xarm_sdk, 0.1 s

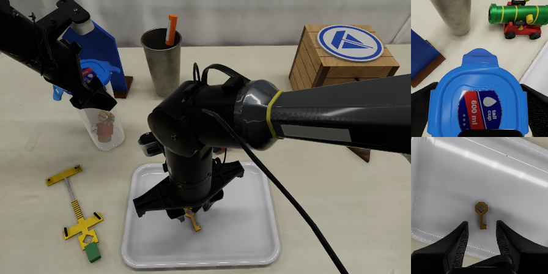R 221 26 50, 0 0 -100, 39 -92 0, 35. L 406 203 144, 31 -38 -87, -78 -62 0, 99. Camera 20 10 484, 63 -1 -78, 1 -100 2
right.set_servo_cartesian([221.1, 25.5, 50.0, 179.9, 0.1, 23.0])
right.set_gripper_position(301)
left.set_servo_cartesian([406.4, 203.2, 144.1, -179.8, -29.5, -51.6])
left.set_gripper_position(843)

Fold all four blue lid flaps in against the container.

right.set_servo_cartesian([234.6, 27.9, 30.5, 180.0, -0.3, 22.1])
right.set_gripper_position(311)
left.set_servo_cartesian([408.6, 203.7, 150.4, -179.7, -29.9, -51.1])
left.set_gripper_position(850)
